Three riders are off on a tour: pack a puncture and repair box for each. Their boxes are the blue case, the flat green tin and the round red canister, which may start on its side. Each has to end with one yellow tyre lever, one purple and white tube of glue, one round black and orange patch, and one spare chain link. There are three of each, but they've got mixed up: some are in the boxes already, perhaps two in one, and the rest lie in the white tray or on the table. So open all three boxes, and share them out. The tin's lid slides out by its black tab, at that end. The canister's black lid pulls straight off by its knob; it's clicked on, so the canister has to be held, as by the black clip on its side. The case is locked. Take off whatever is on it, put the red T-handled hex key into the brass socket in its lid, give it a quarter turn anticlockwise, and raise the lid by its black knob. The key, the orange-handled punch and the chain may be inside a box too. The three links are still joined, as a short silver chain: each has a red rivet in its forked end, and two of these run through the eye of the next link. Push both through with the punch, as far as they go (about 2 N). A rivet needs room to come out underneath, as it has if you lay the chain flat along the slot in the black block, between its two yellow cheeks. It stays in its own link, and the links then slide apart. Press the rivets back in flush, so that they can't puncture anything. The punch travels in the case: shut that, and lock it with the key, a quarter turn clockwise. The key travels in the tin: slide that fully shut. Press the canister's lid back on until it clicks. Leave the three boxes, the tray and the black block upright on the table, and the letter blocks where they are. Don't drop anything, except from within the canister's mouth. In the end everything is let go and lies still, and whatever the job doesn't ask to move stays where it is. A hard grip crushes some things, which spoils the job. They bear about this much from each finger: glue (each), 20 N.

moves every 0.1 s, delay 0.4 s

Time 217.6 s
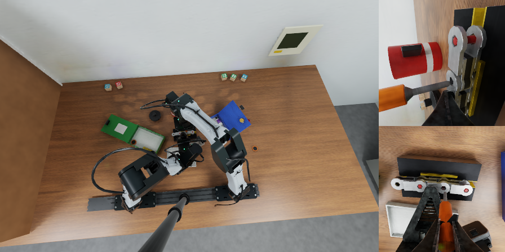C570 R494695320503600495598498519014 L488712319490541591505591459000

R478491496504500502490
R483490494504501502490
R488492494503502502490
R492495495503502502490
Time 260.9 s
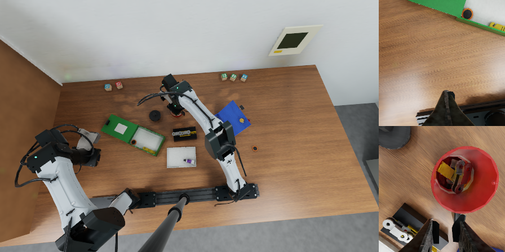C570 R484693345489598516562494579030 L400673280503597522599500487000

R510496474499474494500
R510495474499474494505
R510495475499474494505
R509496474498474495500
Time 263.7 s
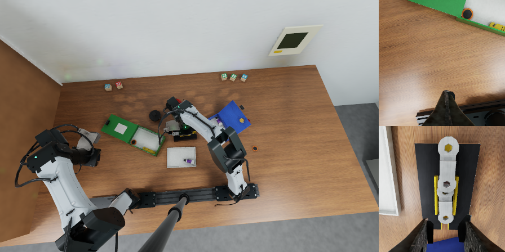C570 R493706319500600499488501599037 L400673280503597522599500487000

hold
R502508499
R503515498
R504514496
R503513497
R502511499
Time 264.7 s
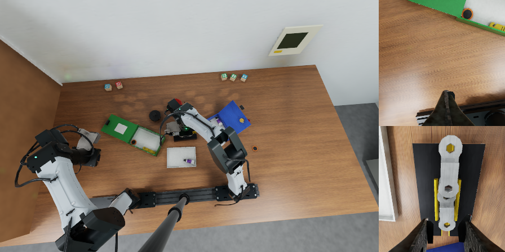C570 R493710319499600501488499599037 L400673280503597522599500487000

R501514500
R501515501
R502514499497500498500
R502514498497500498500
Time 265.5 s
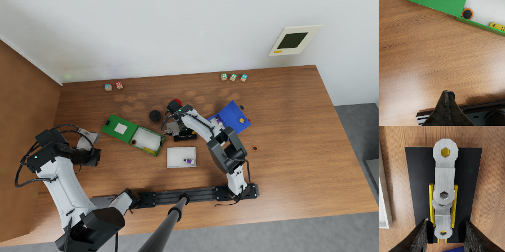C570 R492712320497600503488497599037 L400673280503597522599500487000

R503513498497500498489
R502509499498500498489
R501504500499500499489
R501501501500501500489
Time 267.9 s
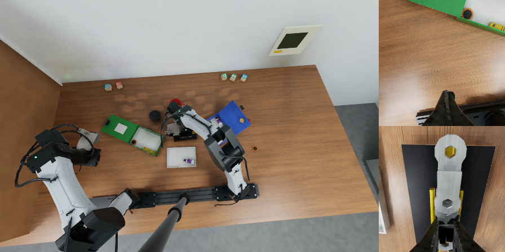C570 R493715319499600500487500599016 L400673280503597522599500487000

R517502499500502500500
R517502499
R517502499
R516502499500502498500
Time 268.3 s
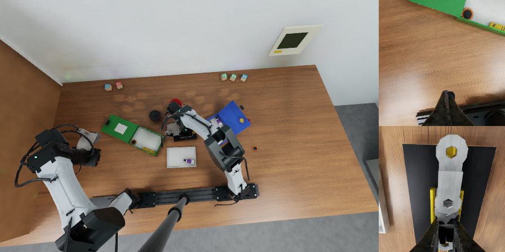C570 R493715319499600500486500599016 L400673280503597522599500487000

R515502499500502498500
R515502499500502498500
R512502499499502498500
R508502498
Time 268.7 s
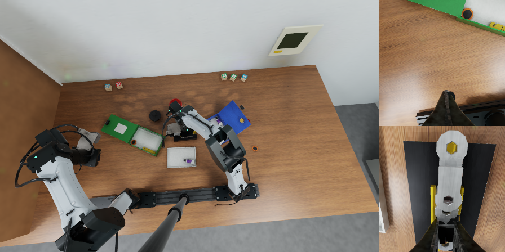C570 R493715319497600500486500599016 L400673280503597522599500487000

R504502498
R502502498
R501501498
R501501498
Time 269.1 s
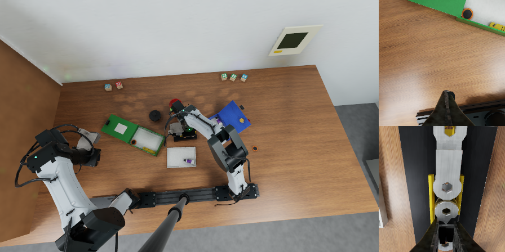C570 R496715320498600500488499599016 L400673280503597522599500487000

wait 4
R501500499500500500504
R501499499
R501500500
hold
R500499500500500500517
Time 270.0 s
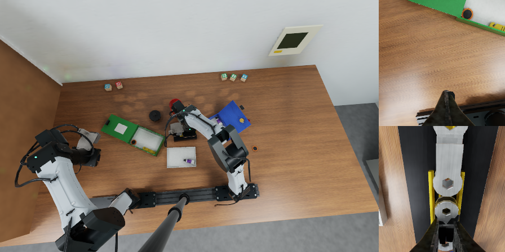C570 R497715320498600501488499599016 L400673280503597522599500487000

R500499500500500500517
R498498501500500500510
R495496502
R494496502
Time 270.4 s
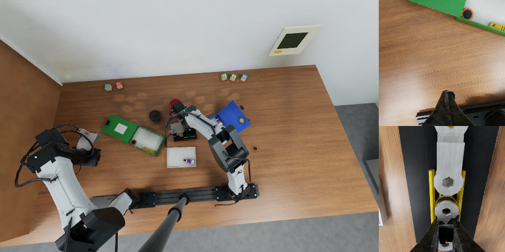C570 R498716319499600500488500599022 L400673280503597522599500487000

R494496502
R497496503
R500497504
R503497504
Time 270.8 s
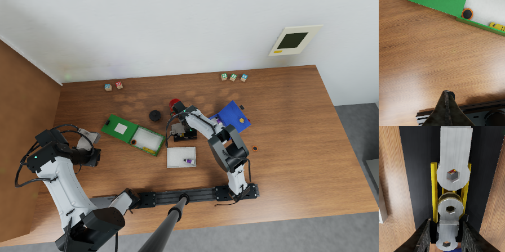C570 R499716319501600500488500599032 L400673280503597522599500487000

R506497504
R508497503
R507497502
R505498500
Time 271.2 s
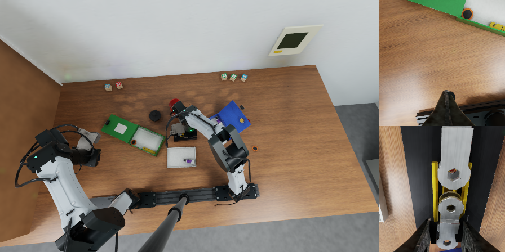C570 R499716319501600500488500599032 L400673280503597522599500487000

R504497499
R503497498
R503497498
R503497499501500501494
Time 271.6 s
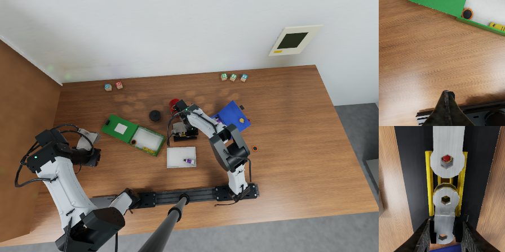C570 R501716320501600500488500599032 L400673280503597522599500487000

R503497498501500501494
R501496500501500501489
R499494502502500502489
R499495502502500502489
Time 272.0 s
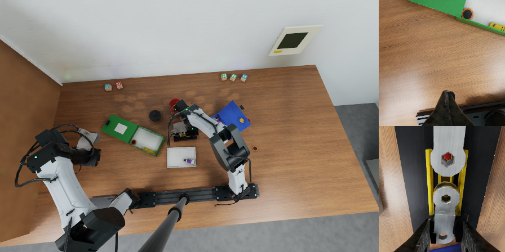C570 R501716320501600499488501599029 L400673280503597522599500487000

R499497500501500501489
R499499500500500501494
R499500500500500500494
R499500500500500500494
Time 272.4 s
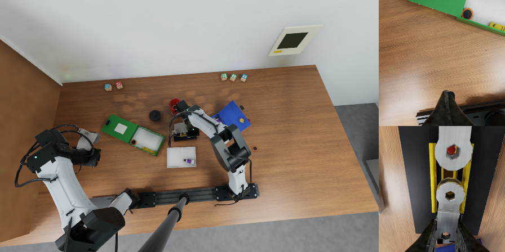C570 R502716320501600500488500599020 L400673280503597522599500487000

R499500500500500500504
hold
hold
R499497501
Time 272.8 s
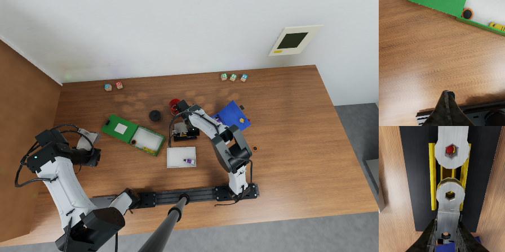C570 R502715320500600500488500599020 L400673280503597522599500487000

R499494503
R498487503
R497481505
R496472507
R495466507
R501461506502505502500
R507460506503509502500
R517471505503517502500
R524482505503523503500
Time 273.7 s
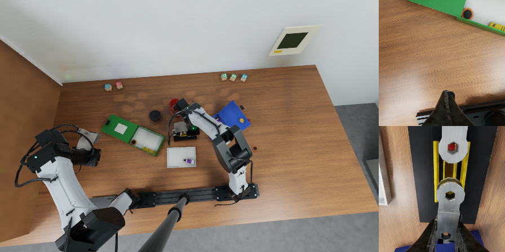C570 R502710319502600498488502599020 L400673280503597522599500487000

R529492501501526502500
R532499495499527501500
R531501495499528501500
R531500495499528501500
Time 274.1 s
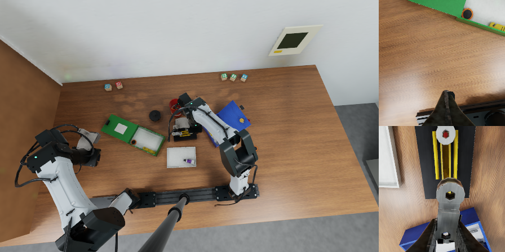C570 R507700321500600501500499600020 L400673280503597522599500487000

R531499495499528501500
R530499495500528501500
R530500495500528501500
R530500495499528501500
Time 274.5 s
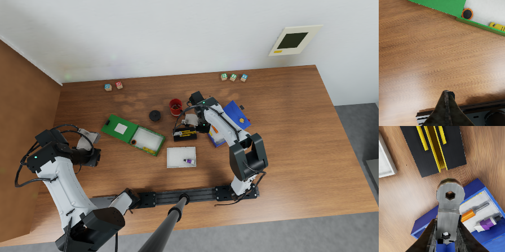C570 R519699320500600500527499596020 L400673280503597522599500487000

R531500495499528501500
R531501495499528501500
R531500495500528501500
R531500495500528501500
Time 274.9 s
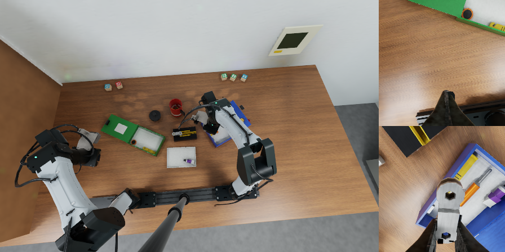C570 R529698319501600501552499585020 L400673280503597522599500487000

R528504495500526501500
R524507496499522501500
R519509496499519501500
R511506497499513501500
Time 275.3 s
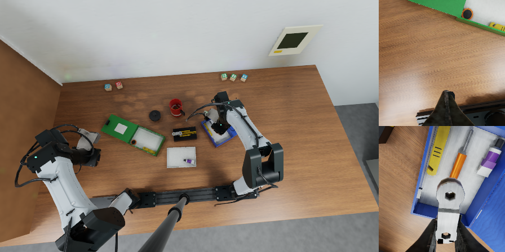C570 R539698318501600500572499570020 L400673280503597522599500487000

R504508498499508501500
R500510499500504501500
R500512499
R500512498
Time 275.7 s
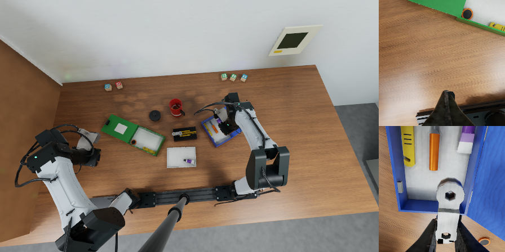C570 R548700317501600500586499551020 L400673280503597522599500487000

R500512498
R500513498
R500514497497502500500
R500511498497502500500
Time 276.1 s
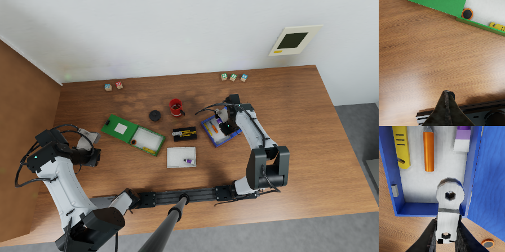C570 R548702318500600502587499550020 L400673280503597522599500487000

R500510497497502500500
R500509497497502500500
R500509497497502500500
R500509498497502500500
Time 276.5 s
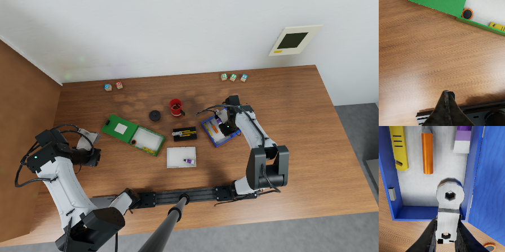C570 R548704318500600503587498550020 L400673280503597522599500487000

R500508498497502500500
R500508497497502500500
R500506498
R500503499
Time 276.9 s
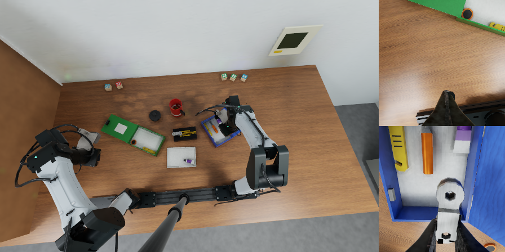C570 R548704318500600503587498549020 L400673280503597522599500487000

hold
hold
hold
R500510499500499500509
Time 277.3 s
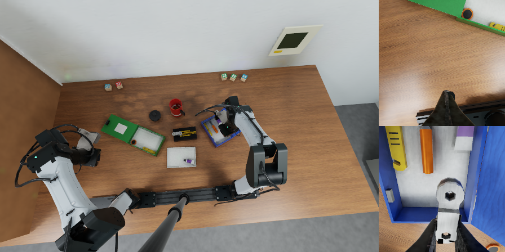C570 R548706317501600500588499548020 L400673280503597522599500487000

R500519498
R500526496
R500527495
R500521496
R500516496
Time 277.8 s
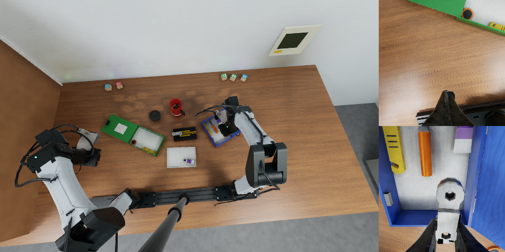C570 R548709318500600502588499548020 L400673280503597522599500487000

R500512497
R500512498
R500512497
R500514497
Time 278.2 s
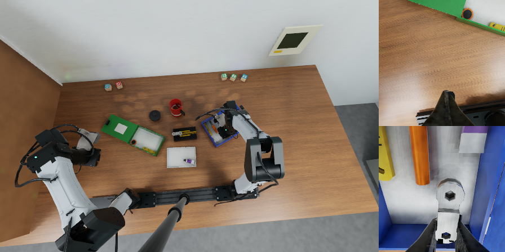C570 R548717317501600500588499548020 L400673280503597522599500487000

R500515496
R500515495
R500511495
R500509495501498501500
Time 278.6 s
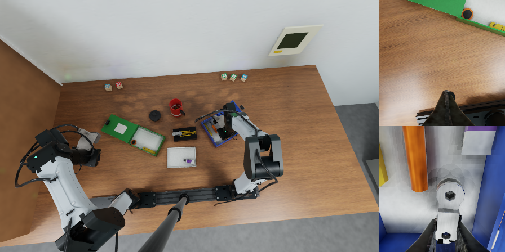C570 R548720317500600501588499548020 L400673280503597522599500487000

R500509495503498503500
R500507494504498504500
R500507494505498504500
R500507494503498503500
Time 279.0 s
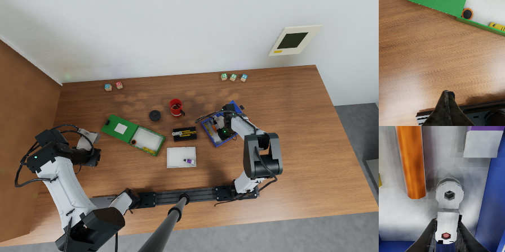C570 R548722318500600503588498548020 L400673280503597522599500487000

R500507493
R500503495495498499500
R500500496491498497500
R500496499490498495500
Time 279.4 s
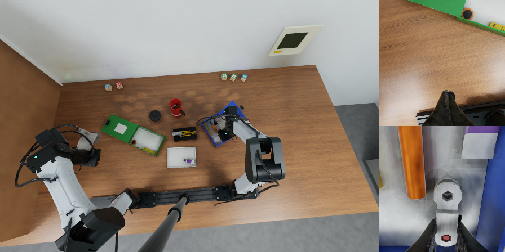C570 R548722318496599511588499547020 L400673280503597522599500487000

R500493502491498494500
R500493505496498495500
R500494509500498496500
R500494508502498497514
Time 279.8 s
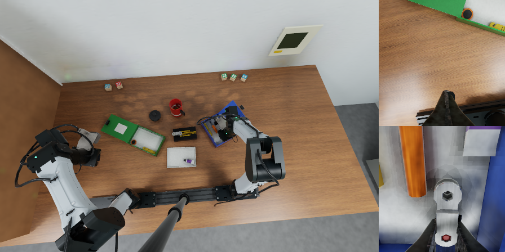C570 R548722316496600504588502547020 L400673280503597522599500487000

R500494507502498497511
R499494507502498497500
R499494507502498497500
R500495506
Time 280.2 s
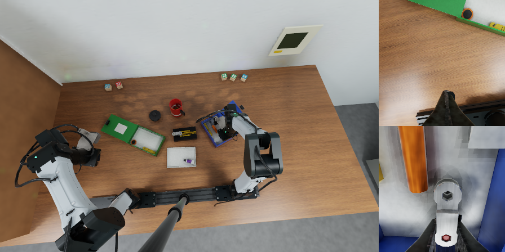C570 R549722316498600499588503547026 L400673280503597522599500487000

R501497504
R500498502
hold
hold
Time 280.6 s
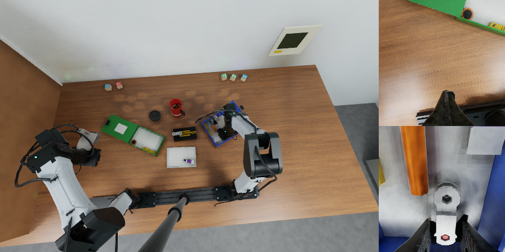C570 R548721317499600500587501549031 L400673280503597522599500487000

hold
hold
R500496502
R500492504
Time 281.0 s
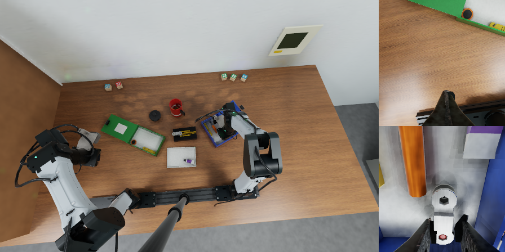C570 R548721317500600500587500549031 L400673280503597522599500487000

R500479506
R500467507
R499450507
R499435509505500501500
R504428508507500501500
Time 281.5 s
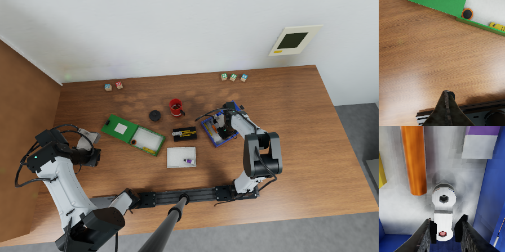C570 R548719317501600498587500549031 L400673280503597522599500487000

R509429505508500500500
R520435496509499500500
R531439490510498499500
R539441485511498498506
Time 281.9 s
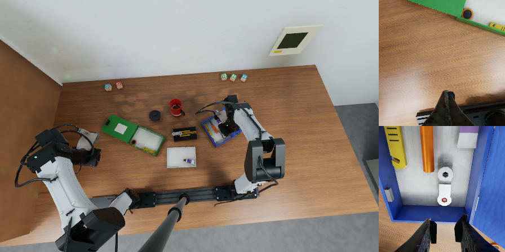C570 R548701318501600496587501549031 L400673280503597522599500487000

R539442484511496497506
R543450480510494498507
R547458477508493498500
R545482478504493499506
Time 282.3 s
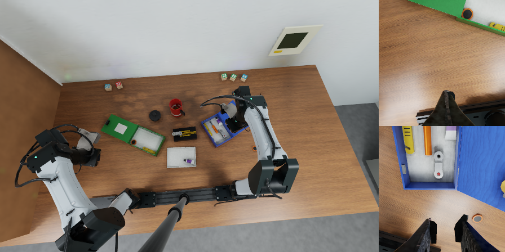C570 R556680315501600503588498548034 L400673280503597522599500487000

R539500481501491500500
R536514481497491501500
R521515485497492502500
R518521487497492503500
